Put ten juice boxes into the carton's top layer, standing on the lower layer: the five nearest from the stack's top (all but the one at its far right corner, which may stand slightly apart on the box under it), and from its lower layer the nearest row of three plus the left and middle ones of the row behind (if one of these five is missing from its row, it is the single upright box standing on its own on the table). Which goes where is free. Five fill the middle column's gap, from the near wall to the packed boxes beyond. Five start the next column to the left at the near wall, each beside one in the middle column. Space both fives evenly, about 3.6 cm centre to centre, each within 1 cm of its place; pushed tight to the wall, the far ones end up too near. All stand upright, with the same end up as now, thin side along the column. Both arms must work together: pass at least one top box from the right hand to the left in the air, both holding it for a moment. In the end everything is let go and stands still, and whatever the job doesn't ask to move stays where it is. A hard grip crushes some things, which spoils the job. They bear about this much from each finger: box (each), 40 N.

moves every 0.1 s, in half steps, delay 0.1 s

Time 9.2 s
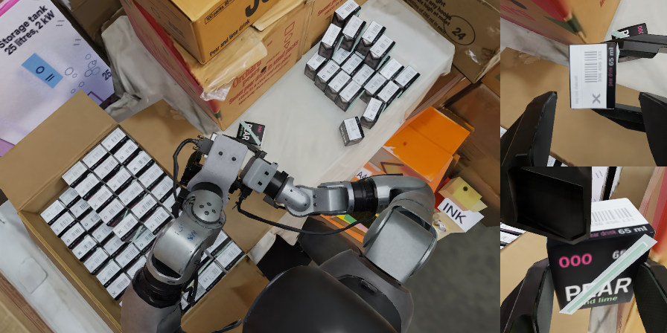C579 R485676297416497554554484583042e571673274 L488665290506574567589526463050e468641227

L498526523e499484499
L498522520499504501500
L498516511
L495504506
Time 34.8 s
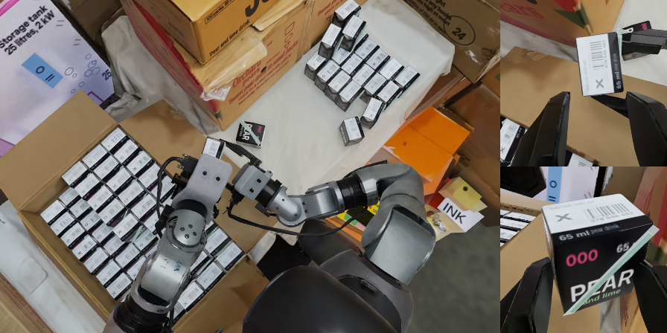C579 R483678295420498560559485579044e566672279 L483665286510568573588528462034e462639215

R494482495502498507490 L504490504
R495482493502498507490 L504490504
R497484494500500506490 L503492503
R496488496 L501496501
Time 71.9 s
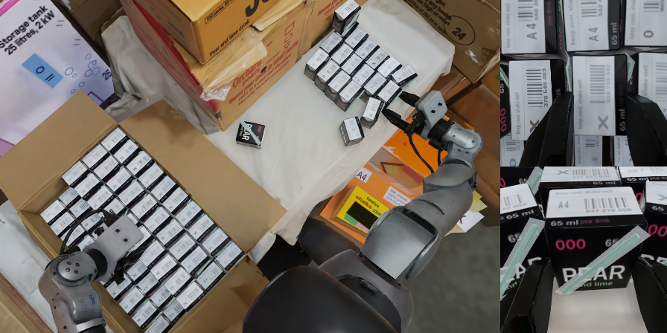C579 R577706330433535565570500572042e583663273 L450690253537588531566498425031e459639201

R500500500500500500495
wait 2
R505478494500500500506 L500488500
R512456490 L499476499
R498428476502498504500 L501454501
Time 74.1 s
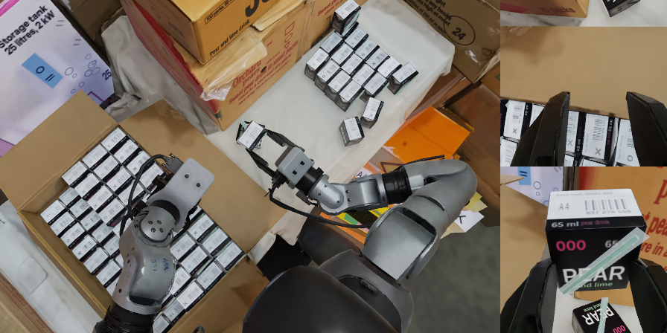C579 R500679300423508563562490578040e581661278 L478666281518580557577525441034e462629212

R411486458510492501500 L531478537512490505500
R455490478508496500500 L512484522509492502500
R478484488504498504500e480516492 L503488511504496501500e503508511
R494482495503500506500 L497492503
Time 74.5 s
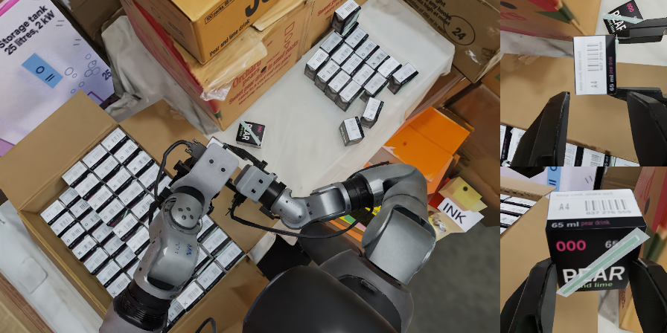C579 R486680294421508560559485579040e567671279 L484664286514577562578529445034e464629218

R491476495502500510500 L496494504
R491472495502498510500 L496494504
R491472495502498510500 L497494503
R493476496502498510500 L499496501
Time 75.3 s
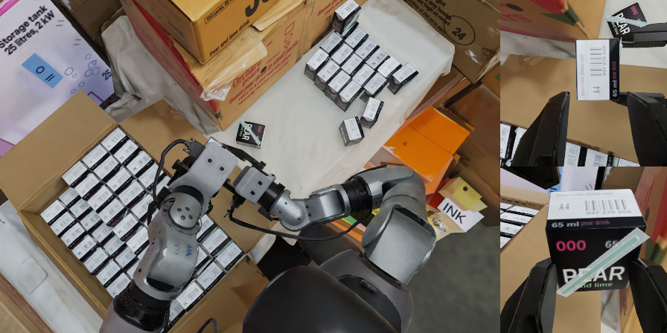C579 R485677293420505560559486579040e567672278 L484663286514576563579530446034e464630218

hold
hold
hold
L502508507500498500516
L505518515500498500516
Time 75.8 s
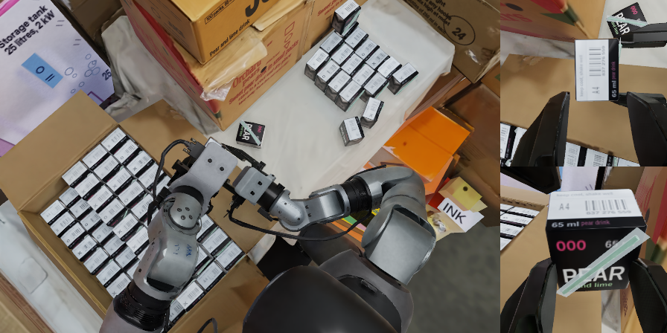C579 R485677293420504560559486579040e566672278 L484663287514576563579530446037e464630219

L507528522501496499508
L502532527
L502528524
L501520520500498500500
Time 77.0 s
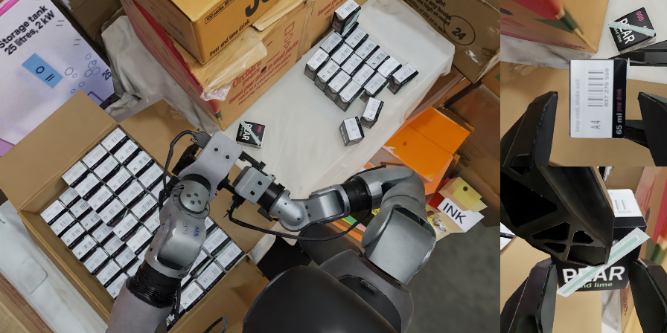C579 R485677293421505561559486579040e566672278 L485670292513576563580530448049e466634223

hold
L500500500500500500470
L500500500500500500470
L500500500500500500482
L503500497500500500494
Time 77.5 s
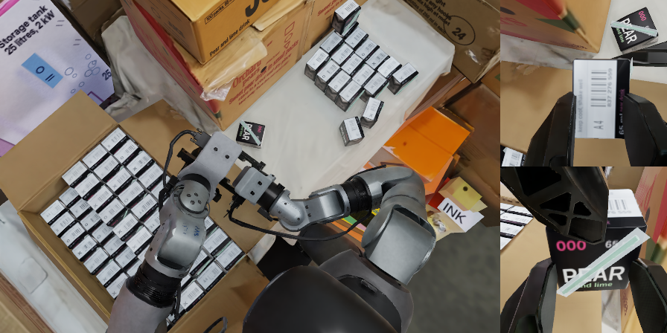C579 R485677293421505561559486579040e566672278 L485670292512576564580530448024e466634223

L501500499500500500495
L501500499499500499495
L501500499499500499495
L501500499499500499505
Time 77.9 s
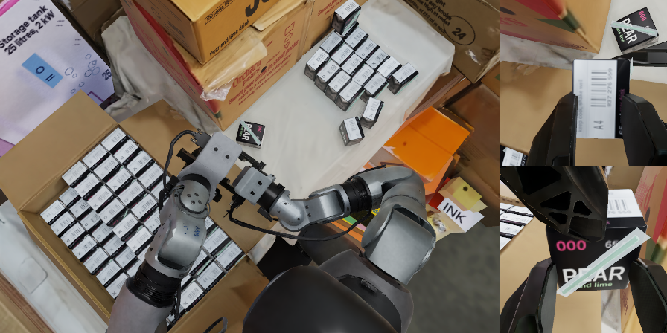C579 R485677293421505561559486579040e566672278 L485670292512576564580530448024e466634223

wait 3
R500498500501500501527
R500498500501500501527
R500500500500500500516
L500496503
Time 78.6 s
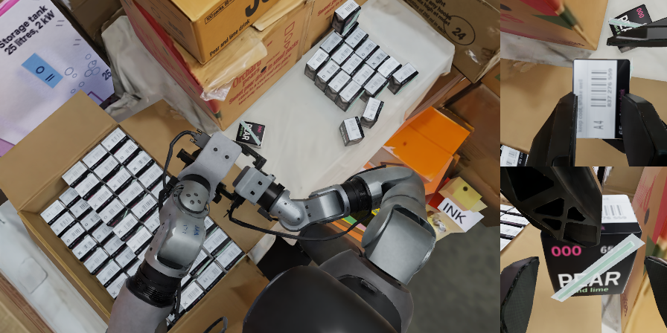C579 R485677293421504561560486579064e566673278 L485670292513577563580529448024e466634223

L500496503
hold
hold
R522500488
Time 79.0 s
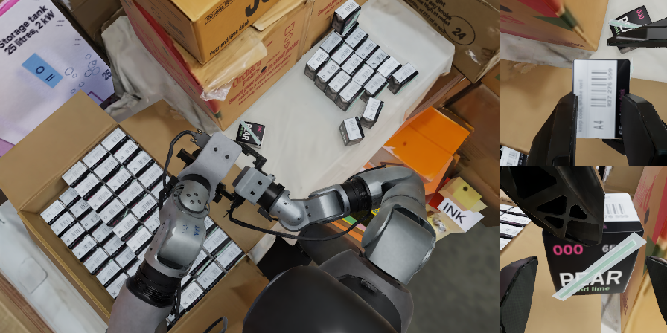C579 R485677293421504561560486579065e567672277 L485670292513577563580529448024e466634223

R543500477
R587498474497500500500 L495498485
R618498476496498502500 L492496471499502499500
R634498491490498502500 L483496433491506495500
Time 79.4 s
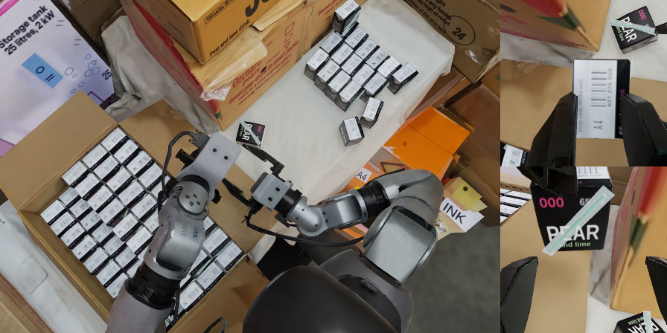C579 R496680290421509561560485579065e576667276 L484669291512576564580530449024e465634221

R633494503487498505500 L476496402484510494500
R630494519486500506500 L473496385483512492500
R631502526486500503500 L481500382483514492500
R634506529486500503500 L484504385484514491500
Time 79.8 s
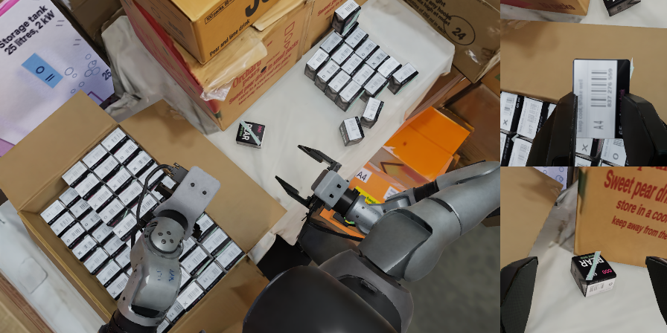C579 R522682291422516561560488579065e592646275 L478667274517580558580523444024e461631207

R638510530486500501500e514440488 L481506385484514494500
R643514534486502498500e511466483 L479510388484514494500
R647518538486504495500 L479516385483516492500
R646530545487502493500 L477520383483516492500
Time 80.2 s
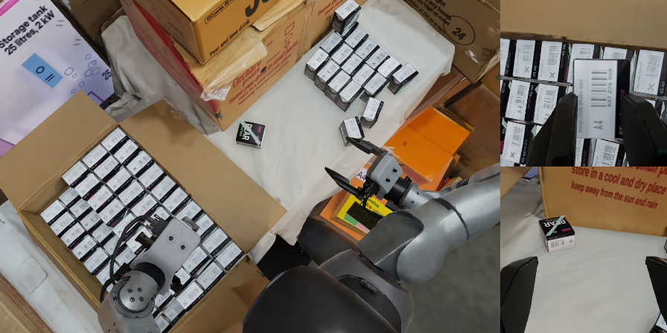C579 R545684296422521558559495581065e594636273 L473667253524583550577515438024e462629187

R648542549487502491500 L476520385483516492500
R646558569494508489500 L474520384483514492500
R642572579495508487500 L473518385483514492500
R621570579497510489500 L478516403486512492500
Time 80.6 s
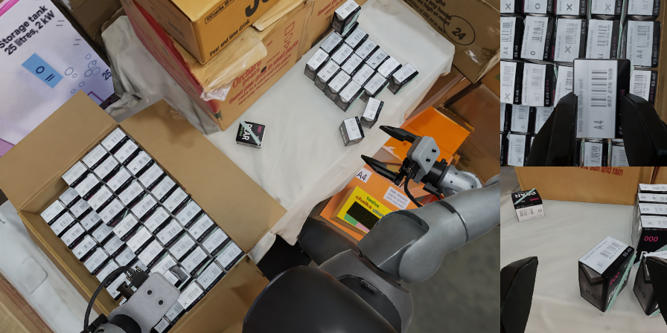C579 R564692304420525555557501582065e595643269 L468669233530586541573507432024e470628172

R597550568498510490500 L483514424488510492500
R564522537500504489500 L493512455493506493500
R547508517498506487500 L498510476494500495500
R533498503498504490500 L502510489494498495500
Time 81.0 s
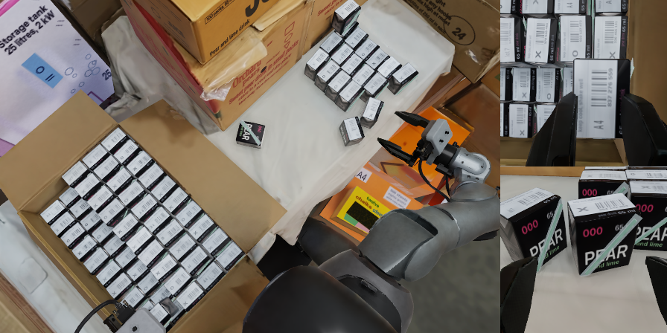C579 R574701314422526556559502581065e591657266 L464670222533587536569503428024e476626167

R524498500500502492500 L501510490494496495500
R521498501501502493500 L501510490496496496500
R521498501501504493500 L502510491496498496500
R516498501500504494500 L503508494
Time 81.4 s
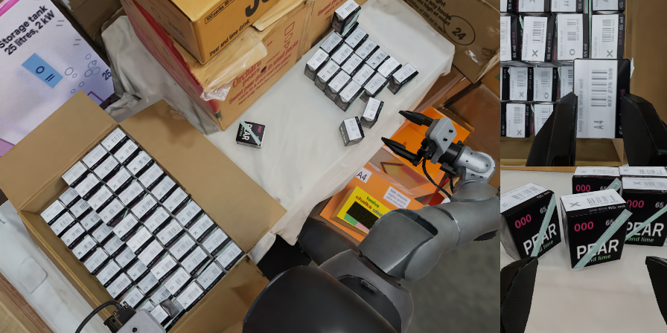C579 R576701314422528556559501581065e591657266 L464670221534587535570501428024e476626166

R510498501 L500504497
hold
hold
hold
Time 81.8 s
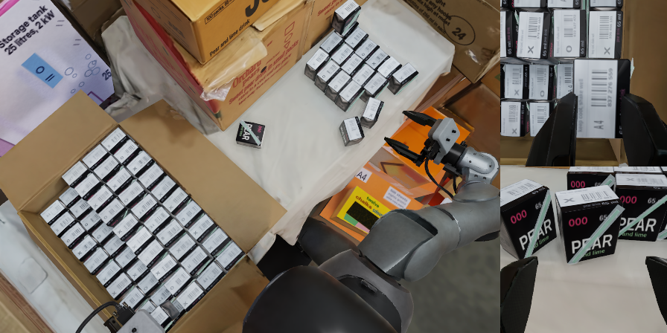C579 R578701314423529557560500580065e592657266 L464671221535587534570500429024e476626166

hold
R496506504 L501512499
R490510507 L501524499
R482518513 L503542500
R476526514497496500500 L501550501499500499500
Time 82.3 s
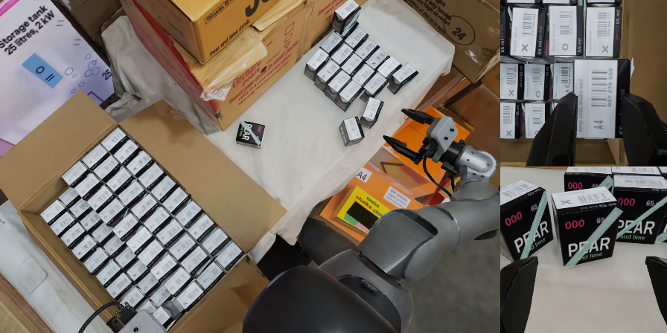C579 R577701316424529558560499580065e591658266 L465674220535587533570499429024e475627167

R472526515 L506554503494500495500
R475522515 L507552504491500492500
R474516514 L506542503491498492500
R471512517e496506499 L504534498491498492500
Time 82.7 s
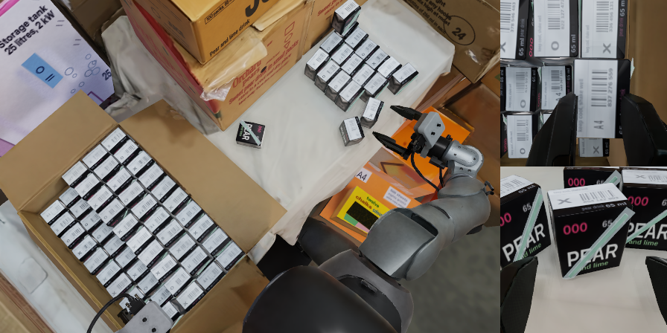C579 R572705319423529557559500580065e588661268 L466683221539587530569494428023e473629169

R474508514e498504496 L503526497494498497500
R475504512 L501522496
R482502511 L500516497
R485502505 L501512499
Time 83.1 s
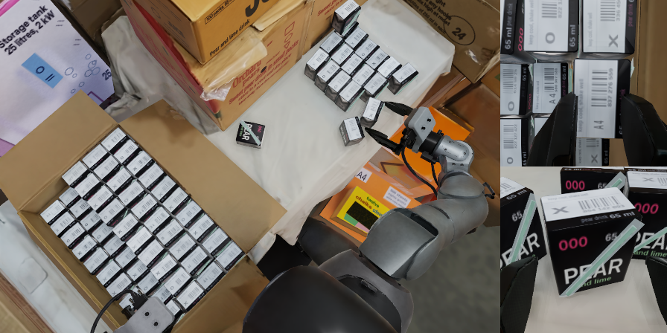C579 R569706321423530557559500581065e588662269 L466688221540587528570490429023e471630170

R490500505 L503508500
R492500503 L501504499
R493500502
R494500500
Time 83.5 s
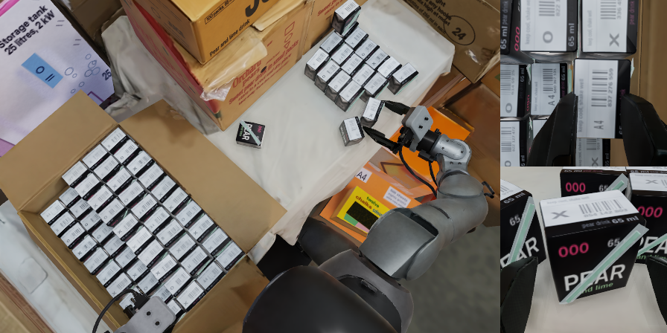C579 R568706322423530557559500580065e588662269 L467688221540587528570491429023e471631170

R494500500
hold
hold
hold
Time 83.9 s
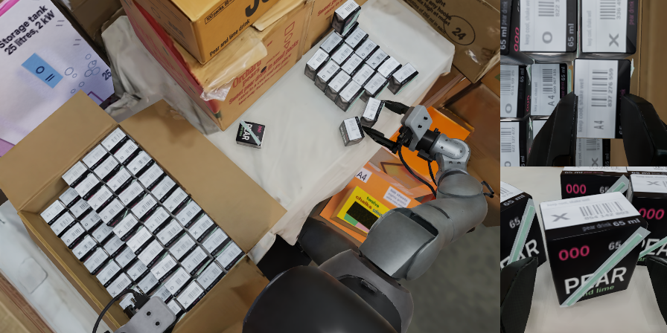C579 R568706322423530557559500581065e587662269 L467688221540587528570491429023e471631170

hold
R499500499500500500470 L501502499500500500514
R499500499500500500470 L501502499500500500511
R499500499500500500483 L501500499500500500505
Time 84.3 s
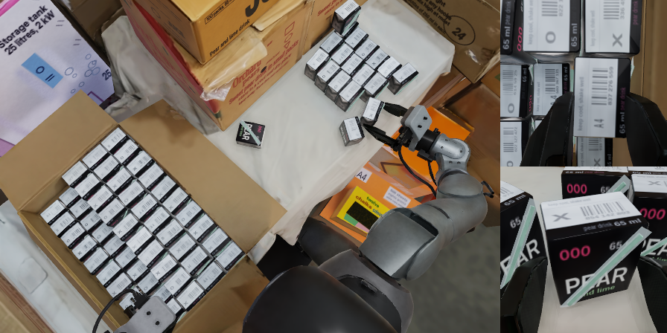C579 R568706322423530556559500581048e587662269 L466689221539587529570492429030e471631170

R500500500501500499494 L505500494
R500500500501500499494 L505500494
R500500500500500500494 L505500494
R507480495500500500504 L505484494
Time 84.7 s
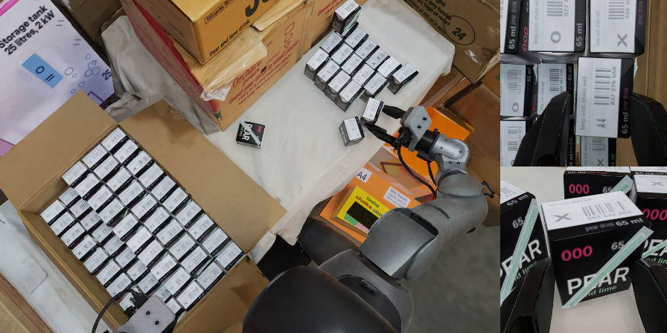C579 R567706322423530556559500581042e588660269 L466689222539587530570493429032e471631170

R512460492 L505468494
R506430484 L507444501
R492408482505500507500 L508428512503498497500
R469414480507500510500 L505432530507496501500
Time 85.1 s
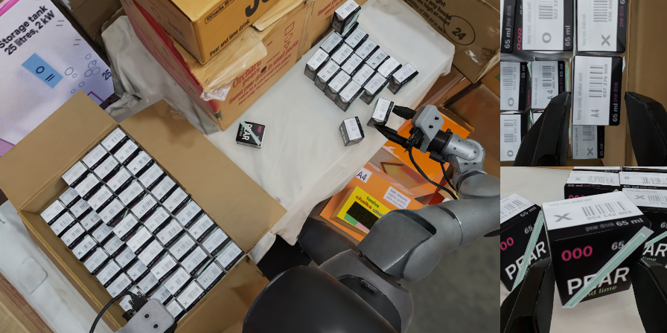C579 R571699319424534555559499581042e593651268 L467683221540588527570490429032e472629169

R451432485509502514500 L510446536509494502500
R411452478513500512500 L516460559512490505500
R384462469513498512500 L520466576516488506500
R360470455515496514500 L525470594517484508500
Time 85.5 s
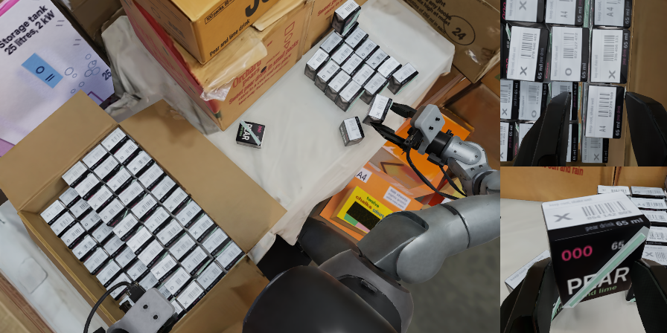C579 R562688317424528558560497580042e596639269 L469675228537587532573495432032e470628171

R355474450515498514500e496504507 L525470602519480509500
R352476448515496511500 L528470608519480509500
R348474452516496509500 L527472607519478509500
R347472454516496509500 L527472607519478509500
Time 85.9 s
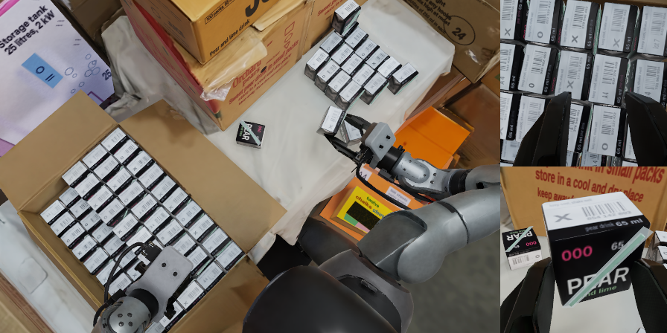C579 R538684310422518560560494580042e594640272 L474672246529585544578505438032e464629182

R351474452516496509500 L523470605520476511500
R356478449513496507500 L521468607522476509500e487516602
R359478449513498507500 L521466607522476509500e497516603
R359478446514498505500 L520462608522476509500
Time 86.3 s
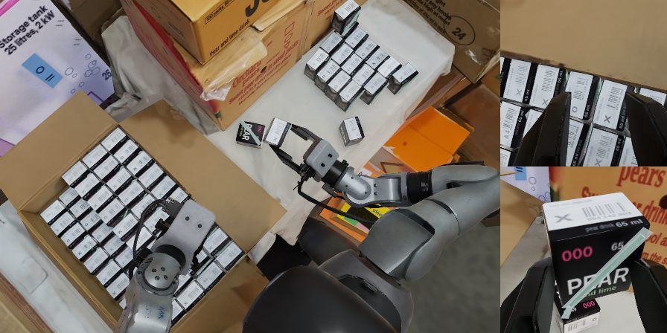C579 R511680303421508561560491579042e588654274 L480669265518581555584516449032e460631200

R361480447514498505500 L517460608523476510500
R388484456513496501500 L513466591520480508500
R414488467511498500500 L508472570516484506500
R454492482508498500500e456528489 L500476541510490504500
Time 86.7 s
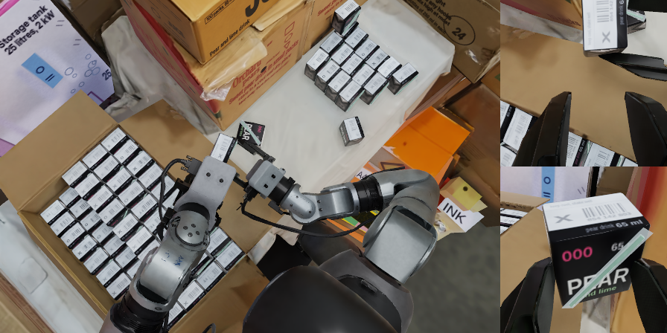C579 R488678295420501560560488579042e572671276 L484666282508576565588525460032e462633216

R477488490504498504500e480516489 L499480521509494502500
R493484496504498504500 L498482509507498501500
R491478498503498508500 L503482508506500500500
R491478498503498508500 L505482507
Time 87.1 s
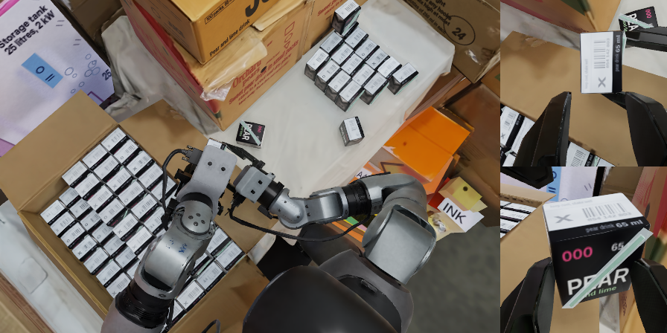C579 R485679294420503560559485579042e568674275 L484665285504575566589527464032e464633219

R493476496503498508500 L505484507
R494480497502498507500 L503486506
R496486496 L502488504
R497492497 L502492504
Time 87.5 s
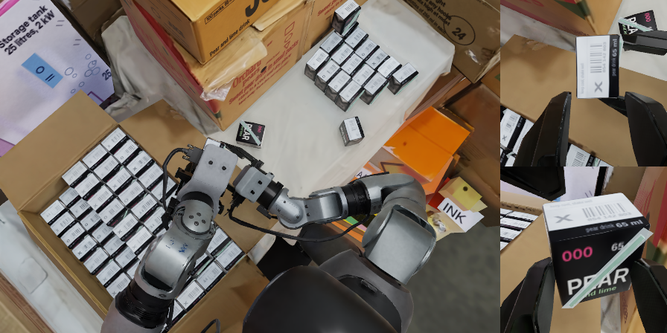C579 R484677294420500560559485579042e567674275 L484664286504574567589527464032e464632219

R499496499 L501496501
hold
hold
hold
